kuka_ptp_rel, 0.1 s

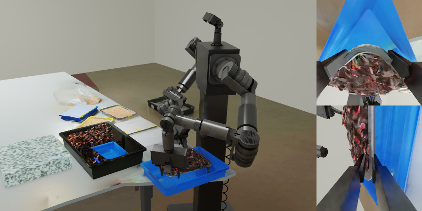R joints 134 -114 -147 -60 61 56 37, 227 325 89, -11 84 -53, 24 -50 -83, 8. L joints 52 30 -52 -100 -85 95 -97, 338 539 78, -10 -29 -95, 93 -37 2, 69. Camera 528 1773 863, -10 -93 -34, -99 11 0

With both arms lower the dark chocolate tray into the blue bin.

R: PTP_REL {A1 -0.20, A2 0.03, A3 -0.42, A4 0.73, A5 0.49, A6 -0.70, A7 -0.68}
R: GRIP(0.0)
L: PTP_REL {A1 0.71, A2 0.26, A3 0.62, A4 -0.18, A5 1.32, A6 -0.79, A7 -0.40}
L: GRIP(65.5)
